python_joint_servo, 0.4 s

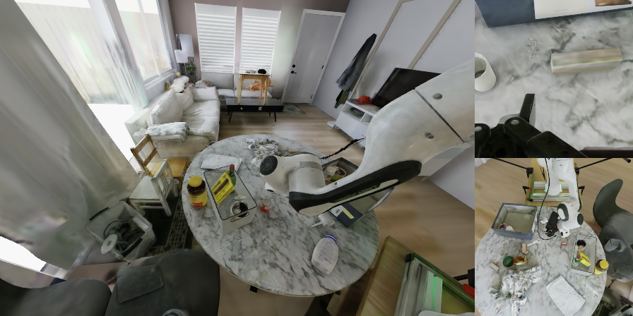R joints 6 26 4 -119 -41 116 -33, 486 -42 68, -24 -61 -75, -94 33 3, 88. Camera 381 449 609, 60 -50 -63, -61 -79 5
arm.servo_j([0.097, 0.462, 0.078, -2.084, -0.714, 2.019, -0.573])
arm.gripper.move(0.088)

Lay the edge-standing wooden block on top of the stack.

arm.servo_j([0.140, 0.426, 0.078, -2.159, -0.795, 2.016, -0.511])
